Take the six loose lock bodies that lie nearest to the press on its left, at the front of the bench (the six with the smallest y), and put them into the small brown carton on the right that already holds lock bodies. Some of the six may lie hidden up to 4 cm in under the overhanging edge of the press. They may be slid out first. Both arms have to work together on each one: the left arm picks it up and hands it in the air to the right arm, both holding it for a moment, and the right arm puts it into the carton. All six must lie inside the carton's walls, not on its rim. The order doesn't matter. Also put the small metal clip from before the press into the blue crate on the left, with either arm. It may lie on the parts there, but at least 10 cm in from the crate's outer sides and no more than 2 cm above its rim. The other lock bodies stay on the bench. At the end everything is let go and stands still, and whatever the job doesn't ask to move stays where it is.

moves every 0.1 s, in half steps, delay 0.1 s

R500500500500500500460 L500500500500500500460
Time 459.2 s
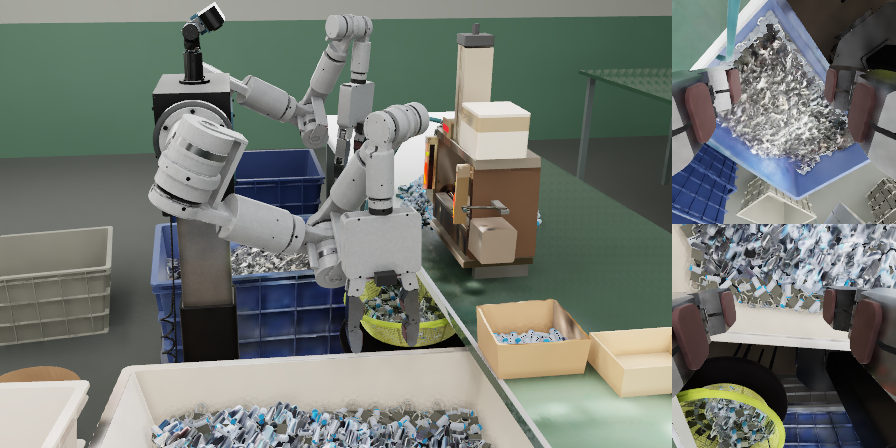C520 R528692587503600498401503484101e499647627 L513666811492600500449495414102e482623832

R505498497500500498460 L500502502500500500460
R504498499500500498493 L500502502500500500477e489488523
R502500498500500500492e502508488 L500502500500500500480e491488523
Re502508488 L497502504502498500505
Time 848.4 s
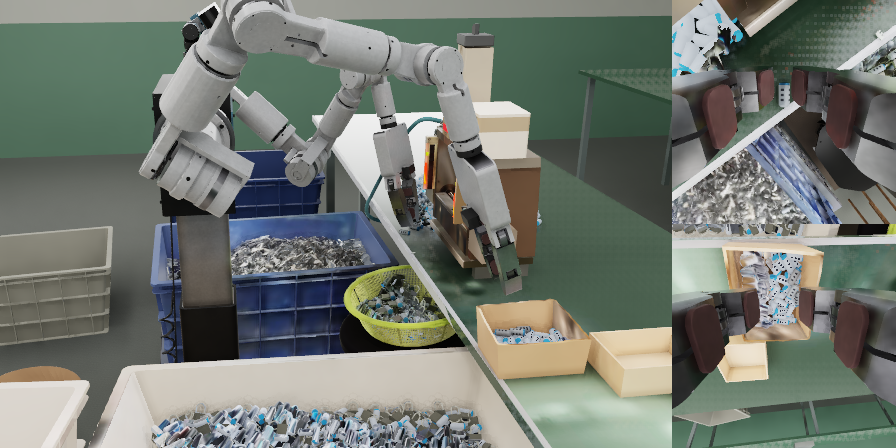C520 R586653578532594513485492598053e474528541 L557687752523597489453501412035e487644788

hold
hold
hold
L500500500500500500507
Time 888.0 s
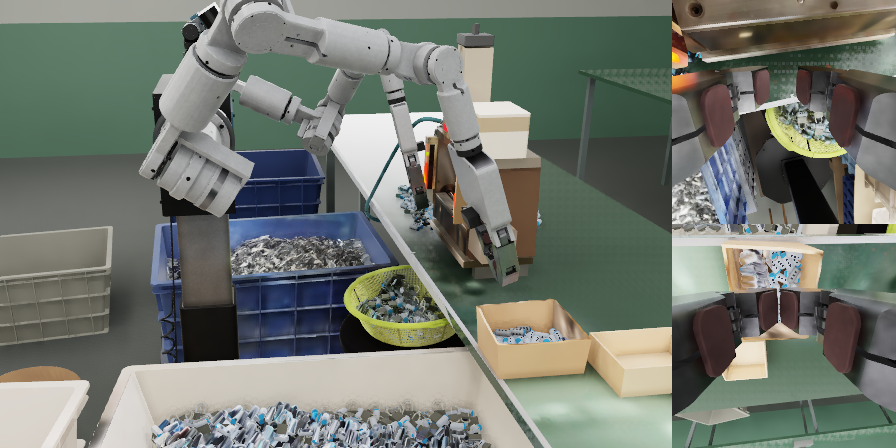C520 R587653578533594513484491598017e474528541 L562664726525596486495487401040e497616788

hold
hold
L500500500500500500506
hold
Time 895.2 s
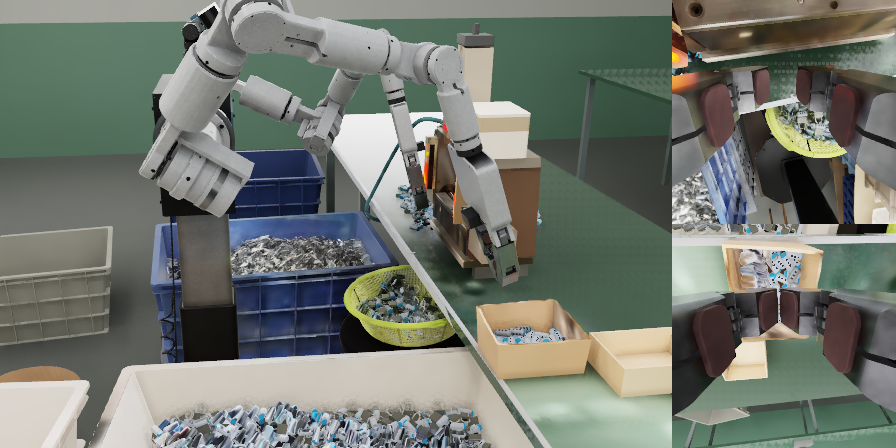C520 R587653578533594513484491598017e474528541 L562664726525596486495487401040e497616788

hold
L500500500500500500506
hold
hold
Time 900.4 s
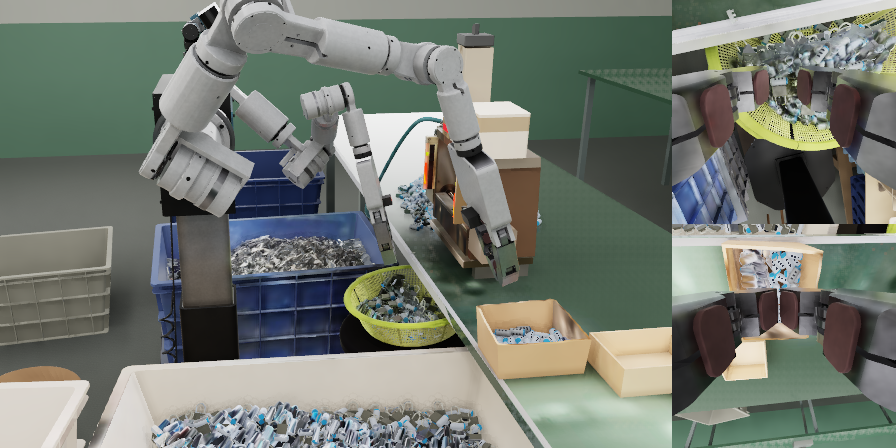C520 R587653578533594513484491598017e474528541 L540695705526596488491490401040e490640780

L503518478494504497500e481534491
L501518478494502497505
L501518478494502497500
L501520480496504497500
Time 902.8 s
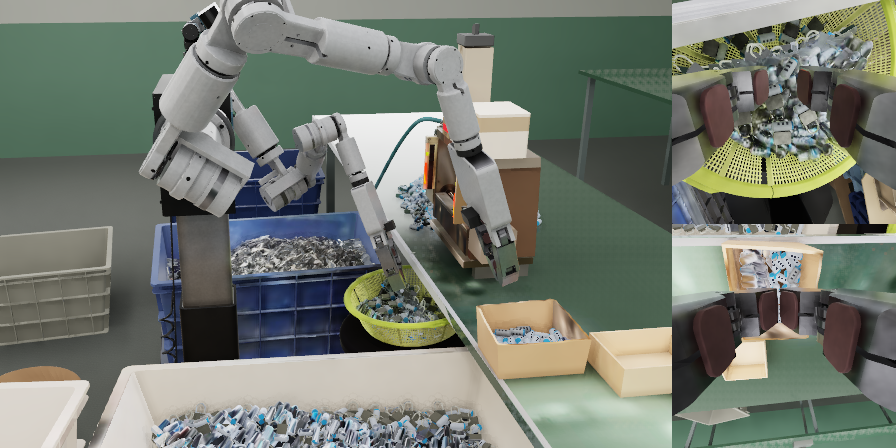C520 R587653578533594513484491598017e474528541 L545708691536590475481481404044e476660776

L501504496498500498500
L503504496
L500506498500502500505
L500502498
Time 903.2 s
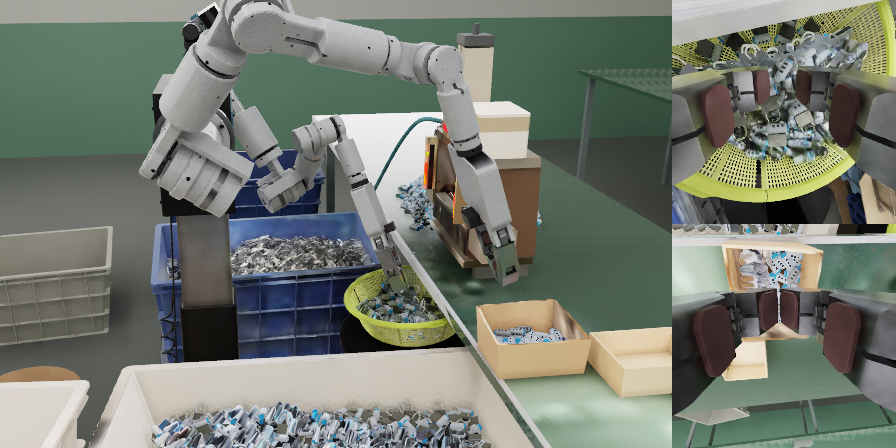C520 R587653578533594513484491598017e474528541 L546708689537589474481480404042e475662775

L502502498498500498500e489512494
L503504496e485514492
L499504496
L500500498500500500505
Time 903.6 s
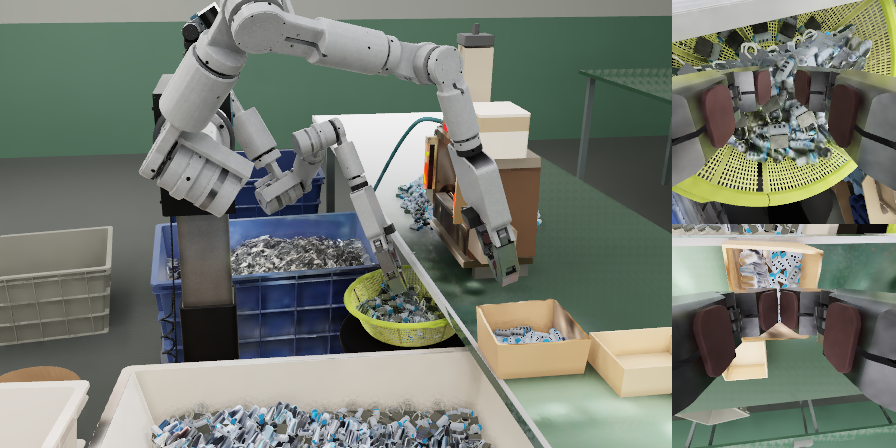C520 R587653578533594513484491598017e474528541 L546710689538589474480480404038e473663775

L500500500500500500505
hold
hold
hold
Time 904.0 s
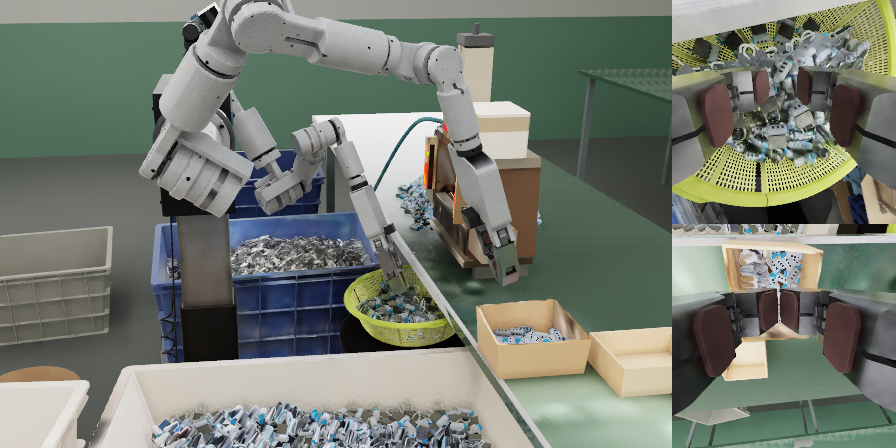C520 R587653578533594513484491598017e474528541 L546709689538589473480480404040e473663774

hold
L500500500500500500506
hold
hold
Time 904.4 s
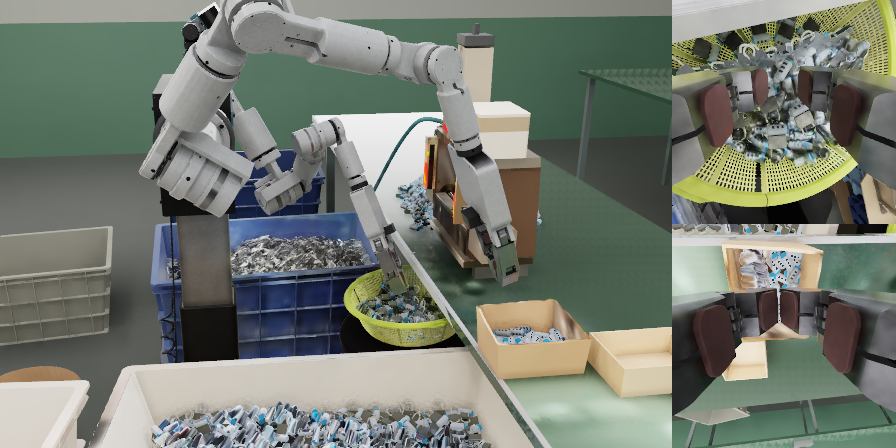C520 R587653578533594513484491598017e474528541 L546709689538589473480480404043e473663774

hold
L500500500500500500505
L500500500500500500506
hold
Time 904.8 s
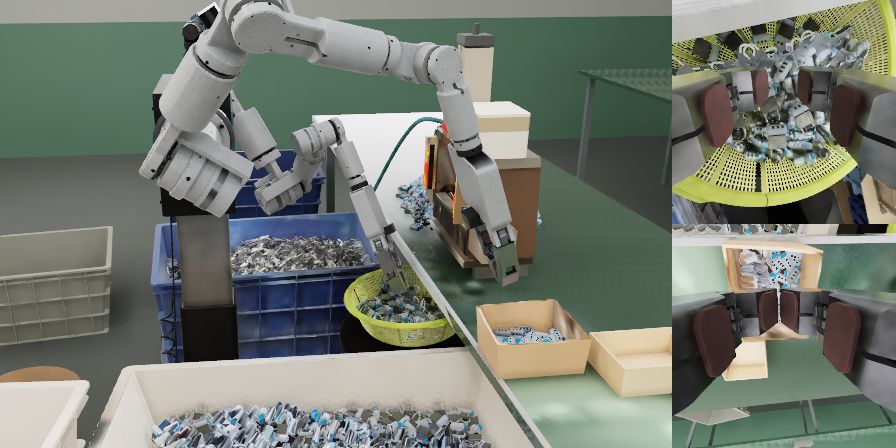C520 R587653578533594513484491598017e474528541 L546709689538589473480480404043e473663774

hold
hold
hold
L500500500500500500505
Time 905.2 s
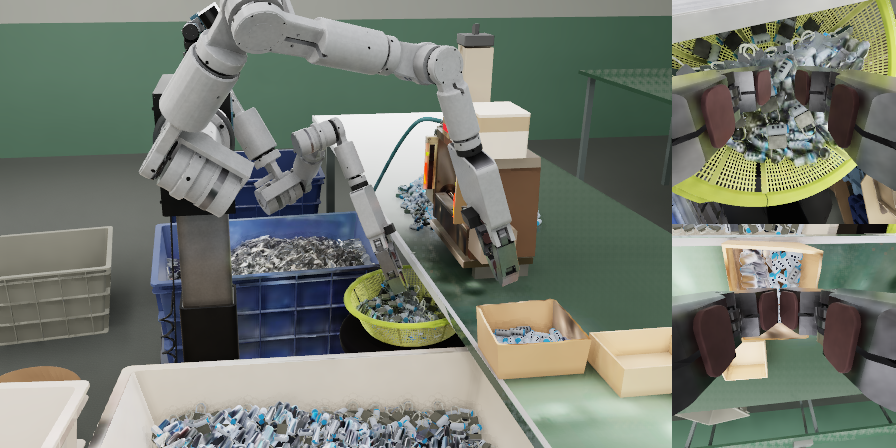C520 R587653578533594513484491598017e474528541 L546709689538589473480480404039e473663774

hold
hold
hold
hold
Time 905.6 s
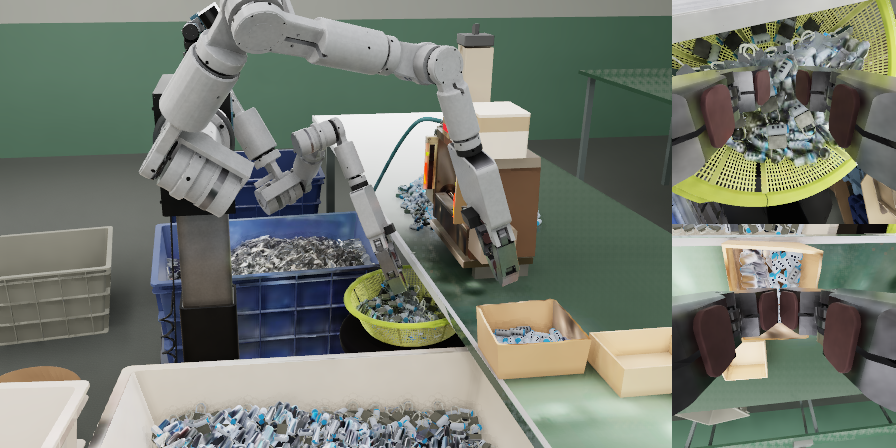C520 R587653578533594513484491598017e474528541 L546709689538589473480480404039e473663774

L500500500500500500505
L500500500500500500505
hold
hold
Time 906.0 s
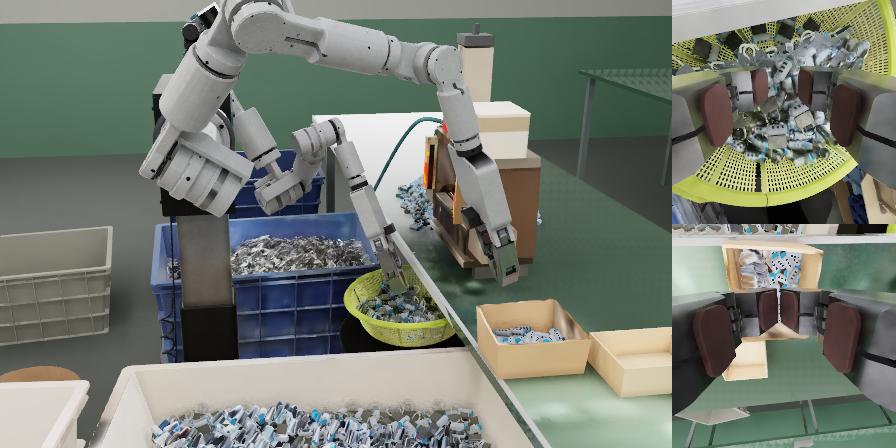C520 R587653578533594513484491598017e474528541 L546709689538589473480480404043e473663774

hold
hold
L500500500500500500505
hold
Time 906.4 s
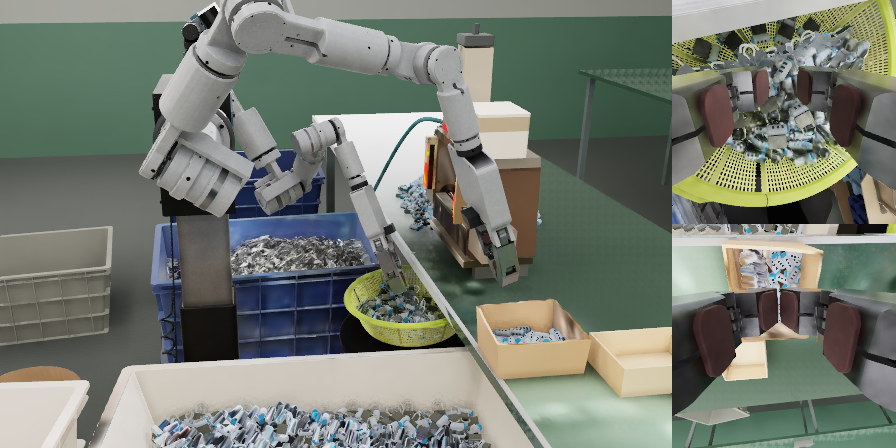C520 R587653578533594513484491598017e474528541 L546709689538589473480480404043e473663774

hold
hold
hold
L500500500500500500506
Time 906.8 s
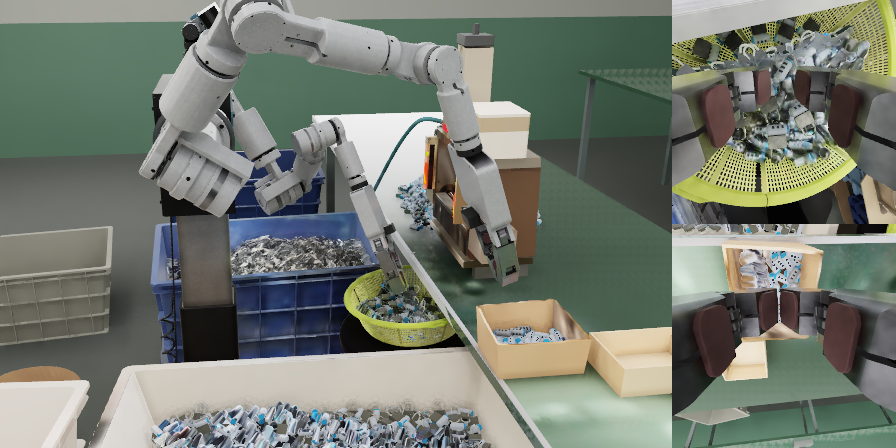C520 R587653578533594513484491598017e474528541 L546709689538589473480480404040e473663774

hold
hold
hold
hold
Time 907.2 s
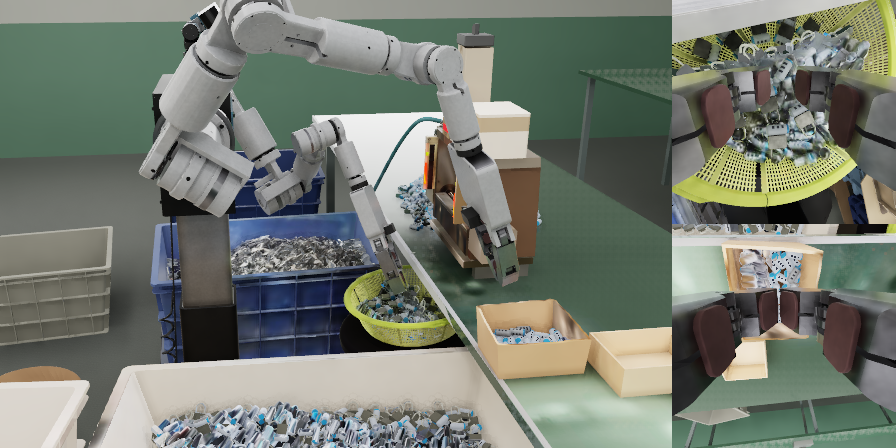C520 R587653578533594513484491598017e474528541 L546709689538589473480480404038e473663774

L500500500500500500506
hold
hold
hold
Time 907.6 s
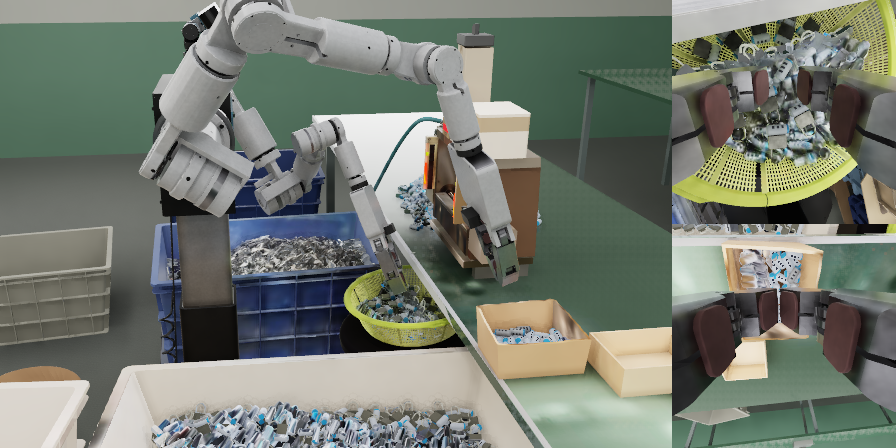C520 R587653578533594513484491598017e474528541 L546709689538589473480480404040e473663774

hold
L500500502500500500505
hold
hold
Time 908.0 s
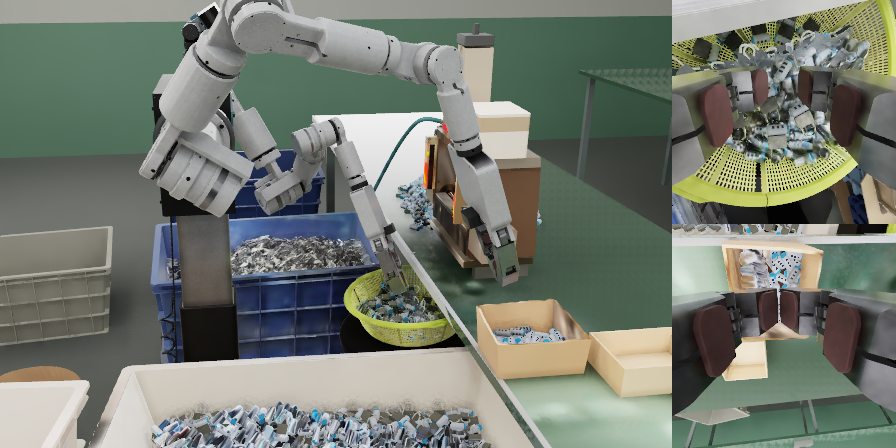C520 R587653578533594513484491598017e474528541 L546709689538589473480480404043e473663774

hold
hold
L500500500500500500505
hold
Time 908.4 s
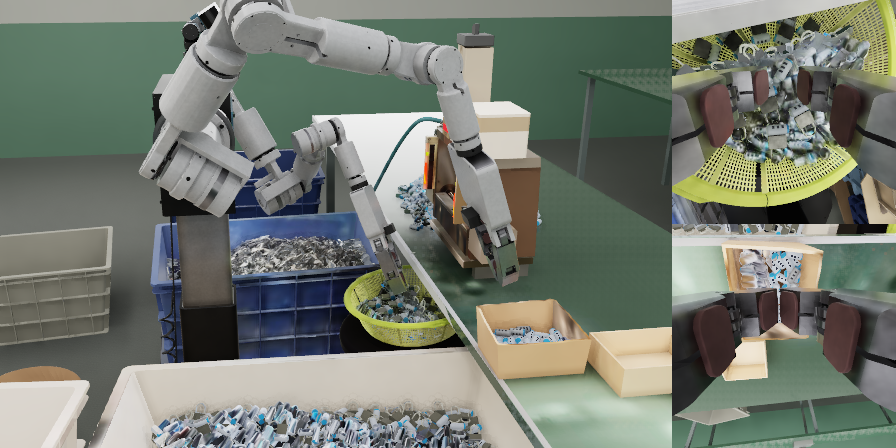C520 R587653578533594513484491598017e474528541 L546709689538589473480480404043e473663774

hold
hold
hold
L500500500500500500507
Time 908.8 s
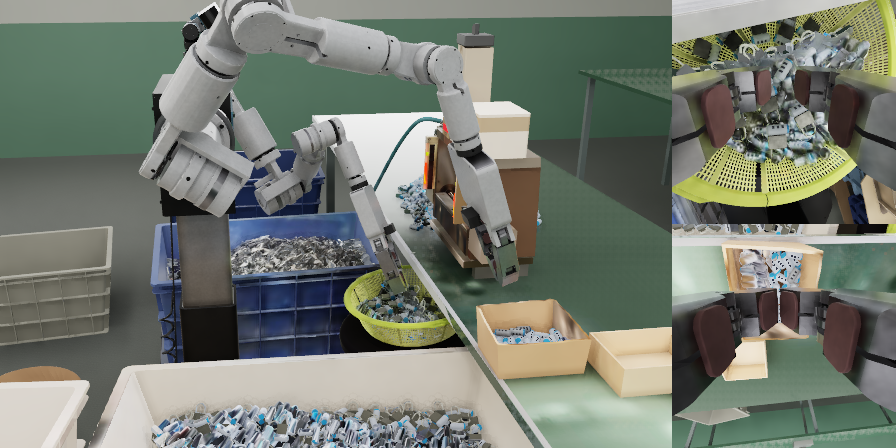C520 R587653578533594513484491598017e474528541 L546709689538589473480480404039e473663774

hold
hold
hold
hold
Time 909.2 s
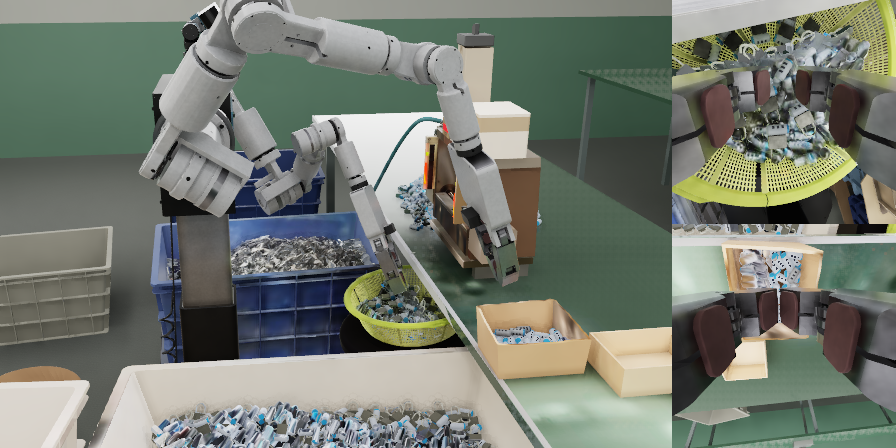C520 R587653578533594513484491598017e474528541 L546709689538589473480480404038e473663774

L500500500500500500505
hold
hold
hold
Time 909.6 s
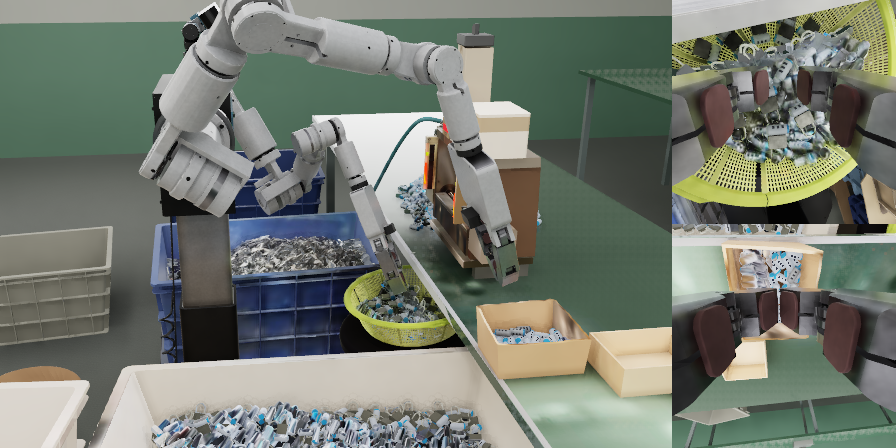C520 R587653578533594513484491598017e474528541 L546709689538589473480480404040e473663774

hold
L500500500500500500505
hold
hold
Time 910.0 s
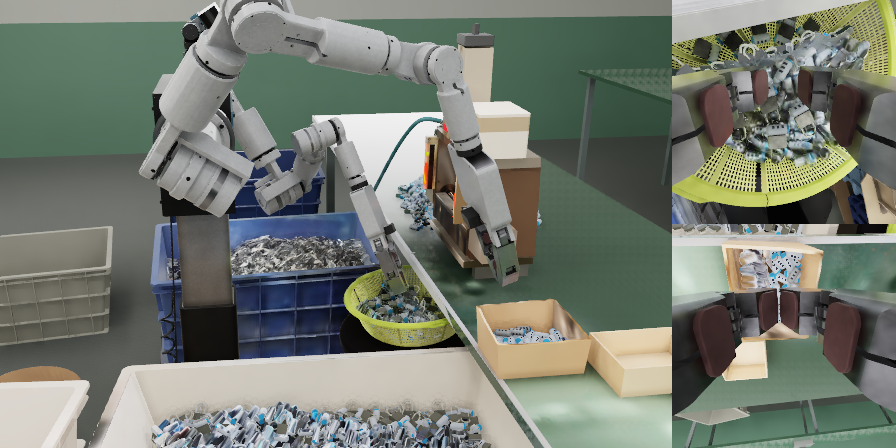C520 R587653578533594513484491598017e474528541 L546709689538589473480480404042e473663774

hold
L500500500500500500506
hold
hold
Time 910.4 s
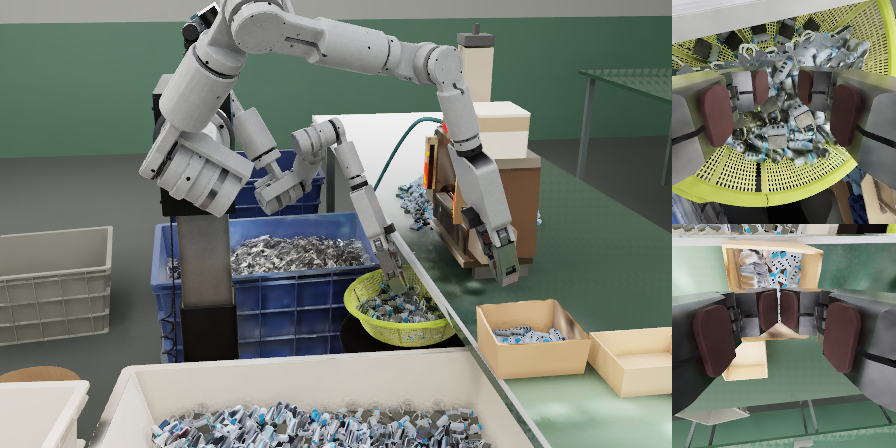C520 R587653578533594513484491598017e474528541 L546709689538589473480480404043e473663774

hold
hold
L500500500500500500508
hold
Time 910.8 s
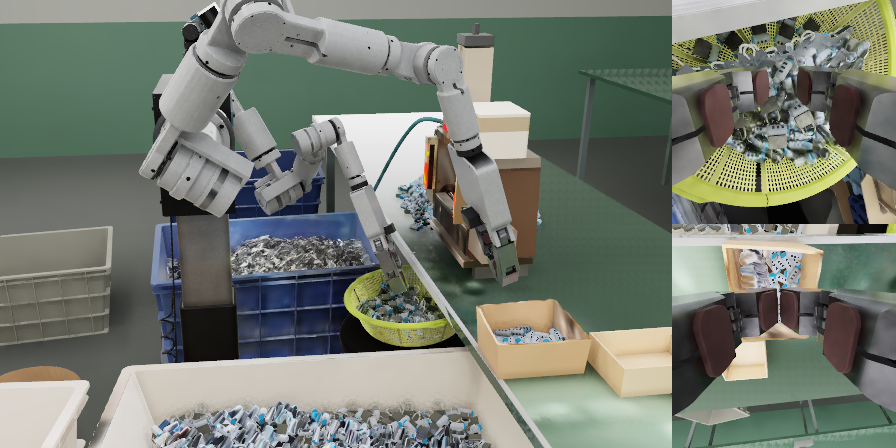C520 R587653578533594513484491598017e474528541 L546709689538589473480480404043e473663774

hold
L505506493501506490500
L508514487503510480500
L506520489505512479500
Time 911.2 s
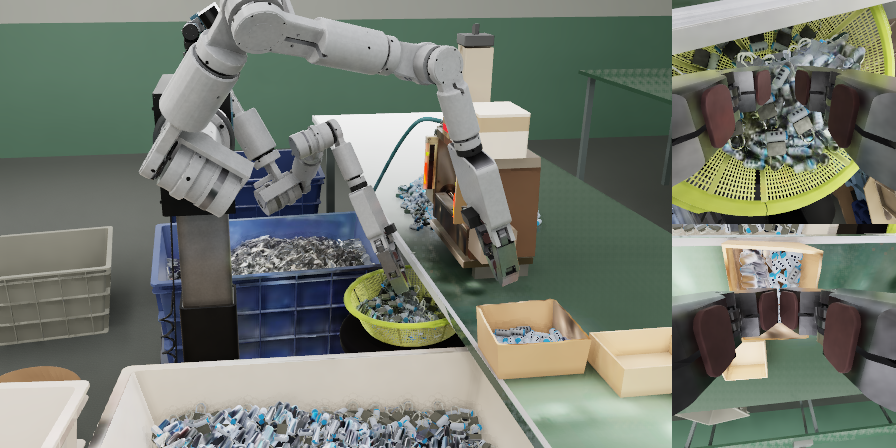C520 R587653578533594513484491598017e474528541 L548709687542586473477481405041e471665775

L506518489505510480500e441550487
L503512492502506486495e439548473
L496514489499506490500
L505512493502508486507
